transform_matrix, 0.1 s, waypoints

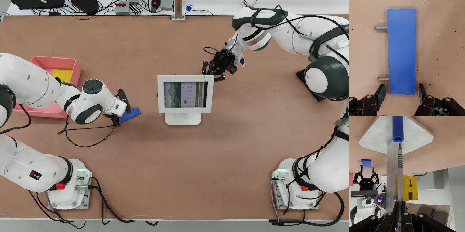R 390 -101 191, -67 66 -34, -70 -71 0, 8. L 275 332 12, 0 0 -100, -90 -43 0, 58. Camera -96 30 1036, 36 0 -93, 0 -100 0
right matrix: 0.238 -0.702 -0.671 0.390 -0.239 -0.712 0.660 -0.101 -0.941 0.003 -0.337 0.191; gripper: 0.008
left matrix: 0.433 -0.901 0.001 0.275 -0.901 -0.433 0.002 0.332 -0.001 -0.002 -1.000 0.012; gripper: 0.058

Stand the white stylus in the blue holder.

right matrix: 0.249 -0.699 -0.670 0.392 -0.243 -0.715 0.656 -0.099 -0.937 0.000 -0.348 0.189; gripper: 0.000
left matrix: 0.436 -0.900 -0.002 0.276 -0.900 -0.436 -0.003 0.332 0.002 0.003 -1.000 0.012
